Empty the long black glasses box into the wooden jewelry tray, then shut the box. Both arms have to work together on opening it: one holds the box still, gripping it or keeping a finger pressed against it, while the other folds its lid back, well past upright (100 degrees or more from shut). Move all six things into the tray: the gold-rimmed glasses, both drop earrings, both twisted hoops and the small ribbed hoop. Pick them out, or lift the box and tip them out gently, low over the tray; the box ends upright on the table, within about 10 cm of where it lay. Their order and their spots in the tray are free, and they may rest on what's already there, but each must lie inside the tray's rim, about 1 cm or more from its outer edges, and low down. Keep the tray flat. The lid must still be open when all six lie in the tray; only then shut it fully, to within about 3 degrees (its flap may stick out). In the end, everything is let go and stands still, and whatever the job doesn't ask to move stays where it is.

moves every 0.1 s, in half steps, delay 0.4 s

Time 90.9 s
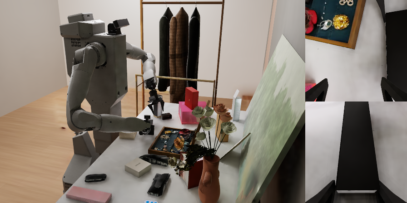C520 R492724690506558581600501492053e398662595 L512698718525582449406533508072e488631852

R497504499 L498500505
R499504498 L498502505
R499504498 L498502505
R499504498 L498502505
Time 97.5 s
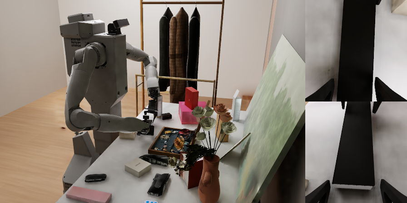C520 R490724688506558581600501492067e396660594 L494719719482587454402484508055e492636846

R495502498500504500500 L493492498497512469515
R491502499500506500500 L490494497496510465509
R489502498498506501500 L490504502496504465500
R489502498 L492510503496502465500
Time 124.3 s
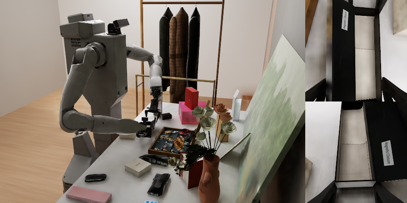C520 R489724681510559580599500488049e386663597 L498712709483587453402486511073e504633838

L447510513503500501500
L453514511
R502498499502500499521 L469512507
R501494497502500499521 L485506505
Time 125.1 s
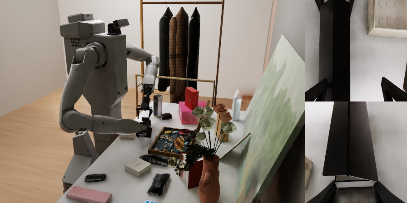C520 R489725681510559580599500488058e386663597 L483710711485587453401488511073e499635841

R504450471 L494524502
R501446478 L498524501501500504500
R503438484 L496516501
R503436484 L496508501
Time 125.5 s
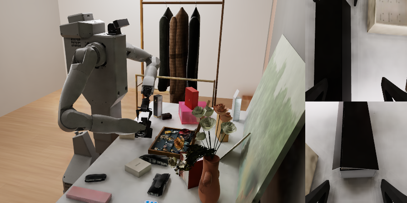C520 R487722677509560579599501487069e385661595 L483714711485587453401488510073e498636841

R504454492 L498480505
R504474499 L498458505
R505484502 L498456505
R506486504 L505460502
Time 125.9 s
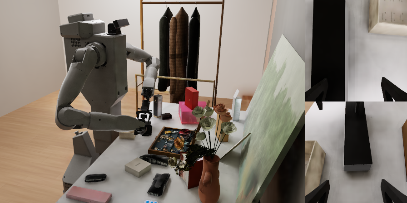C520 R487714672509560579599502487069e383656591 L483716710484587453401487510072e498637840

R506484504 L506466504
R505488502 L504470505
R505488502 L503474503
R505488502 L505480502
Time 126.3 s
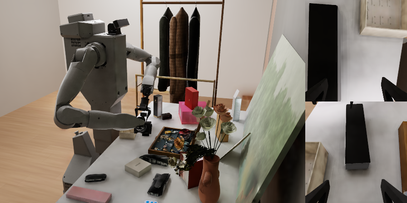C520 R487712670510560579599501487069e383654589 L480710711481587454402485511072e498635841

R505488502 L503484503
R505488502 L503486503
R503492503 L504486505
R503494503 L504484505e511482502
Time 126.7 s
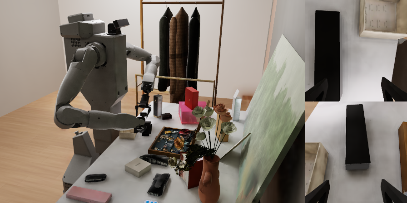C520 R487711670510560579599501487069e383654589 L480705711481587454402485511072e499633842

L504488505e513482500
L509492501
L508496499
hold
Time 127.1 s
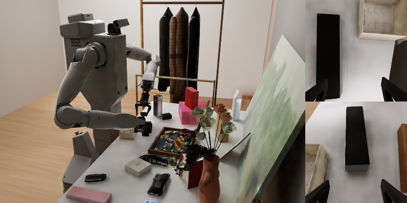C520 R487711671510560580599501487069e383654589 L480702711481587454402485511072e499632842

hold
hold
hold
hold
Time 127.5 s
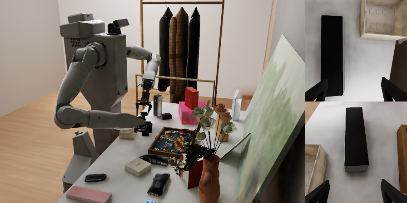C520 R487710671510559580599501487069e383654589 L482700711482587454402486511072e501630842

hold
hold
hold
hold
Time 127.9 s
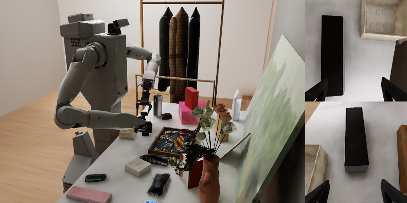C520 R487710671510559580599501487069e383654589 L482700711482587454402486511072e501630842

hold
hold
hold
hold
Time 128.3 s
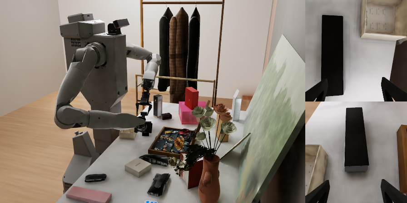C520 R487710671510559580599501487069e383654589 L482700711483587454402486511072e501630842

done
